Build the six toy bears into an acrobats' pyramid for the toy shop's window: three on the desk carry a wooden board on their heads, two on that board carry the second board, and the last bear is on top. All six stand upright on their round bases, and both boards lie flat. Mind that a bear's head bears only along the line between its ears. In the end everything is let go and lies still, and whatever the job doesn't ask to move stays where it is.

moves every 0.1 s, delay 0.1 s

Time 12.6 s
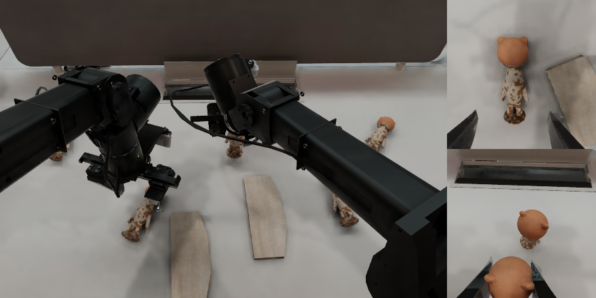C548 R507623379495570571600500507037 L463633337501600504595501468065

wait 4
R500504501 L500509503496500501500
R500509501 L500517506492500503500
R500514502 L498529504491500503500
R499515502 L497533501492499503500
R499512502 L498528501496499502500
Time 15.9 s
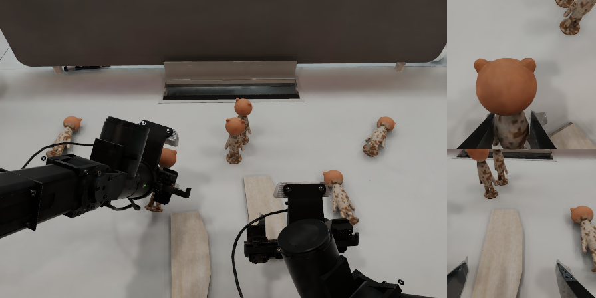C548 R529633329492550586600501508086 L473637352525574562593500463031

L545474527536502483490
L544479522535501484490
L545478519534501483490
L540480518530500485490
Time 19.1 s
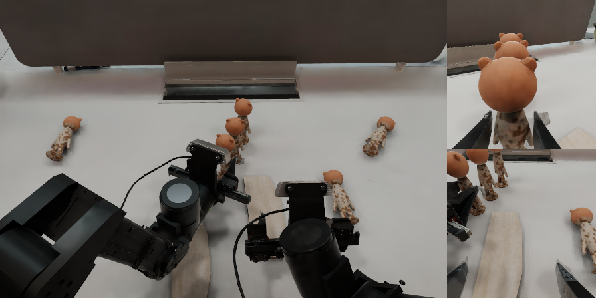C548 R531632331492548587600501509086 L503636366542508591591500458056

R513469519508489500500 L499504499499500501509
R517479500505487500500 L496503494
R520492479502485499500 L494501488
R508509474498489499500 L488494480
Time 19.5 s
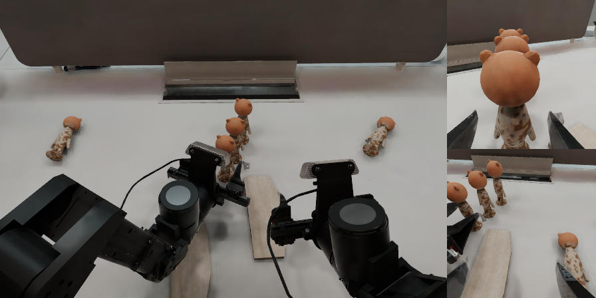C548 R538624333482543589598501519086 L502638365542510590591500458065

R496517479497495499500 L483485473501500500500
R476524499496503500500 L471486479498500501500
R464527518497510500500 L462489488494501503500
R463528527498513501500 L447495503489501506500
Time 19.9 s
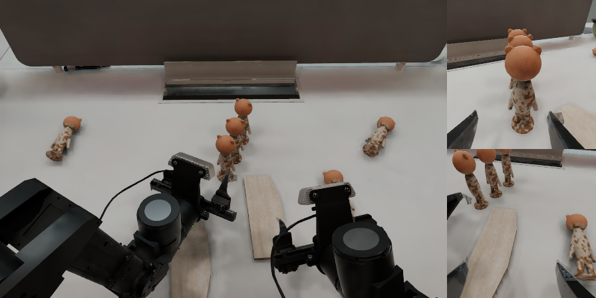C548 R534633328480548585597500522086 L493635356541512590591500458065

R468527529499513502500 L440501510485503508500
R481528524500509502500 L436505514482502509500
R491528519500505501500 L437507514480501510500
R497523513 L438506515479496509500
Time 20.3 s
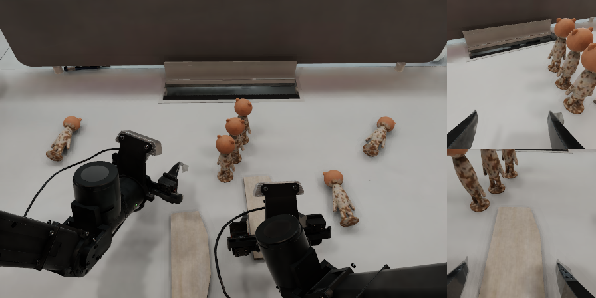C548 R522647338492551586600500510086 L465633362537534586592501460065

R499516510 L438506516478492509500
R500509507 L437506517477489508500
R499505505 L436505517476488507500
R499505501 L436506517475488506500
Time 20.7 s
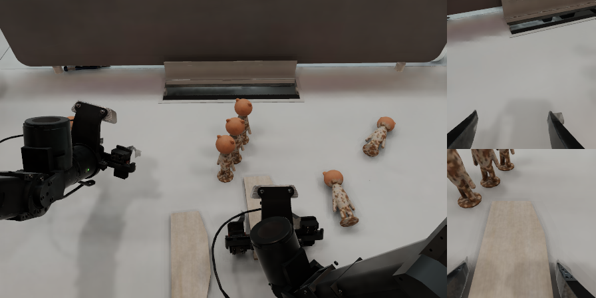C548 R522651341493549587600501508086 L443631370523555580596501471065

R500505499 L436510516474489506500
R500505499498499500460 L439511513474491505500
R500505499498499500460 L442509512475492504500
R498505498498498500460 L458508505480494502500
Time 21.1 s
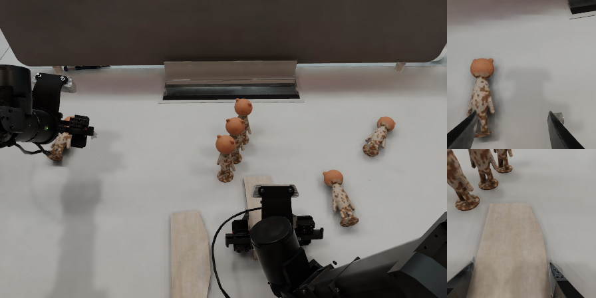C548 R523651341493548588600501507069 L415631381507578562599502487065

R498505498498498500460 L472508499484496501500
R499497498498499500460 L489506496490499500500
R499489499498500500460 L499504494495500499500
R504471506498506500490 L501502495
